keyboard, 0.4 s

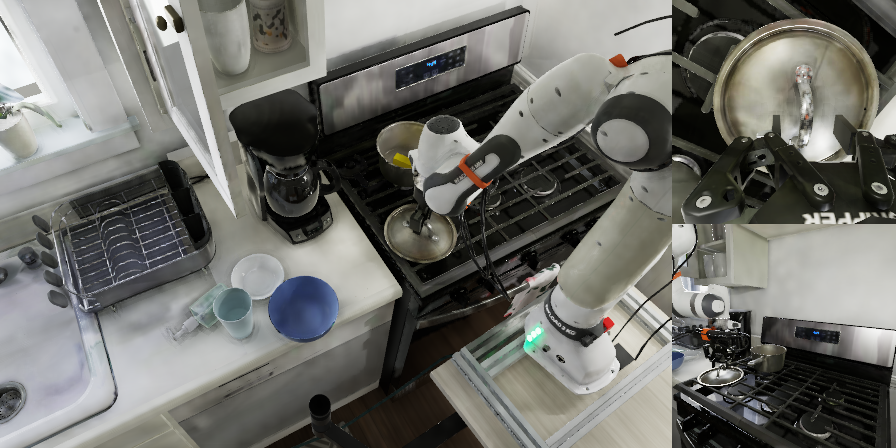R 222 1090 800, 0 100 -2, -51 -1 -86, 57. Camera 1180, 0 81 59, 100 0 0

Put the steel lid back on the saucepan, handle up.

> x56
